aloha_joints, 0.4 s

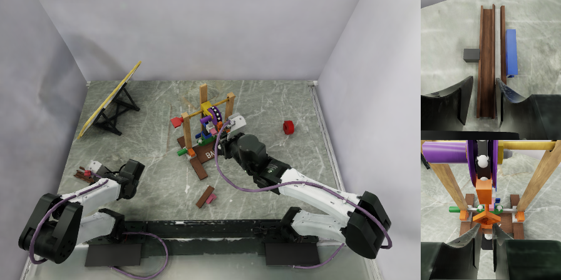R joints 49 63 39 8 18 5, 276 -63 216, 84 48 -26, 50 -86 1, 14. L joints -20 66 15 -30 -63 -81, 175 385 30, 37 81 -45, 91 -41 2, 35. Camera -180 -11 963, 51 -2 -86, -1 -100 1
[-0.351, 1.157, 0.263, -0.519, -1.100, -1.408, 0.40, 0.858, 1.093, 0.673, 0.137, 0.321, 0.088, 0.16]

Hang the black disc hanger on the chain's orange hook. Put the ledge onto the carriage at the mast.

[-0.354, 1.189, 0.257, -0.490, -1.100, -1.416, 0.41, 0.848, 1.129, 0.664, 0.191, 0.312, 0.083, 0.00]
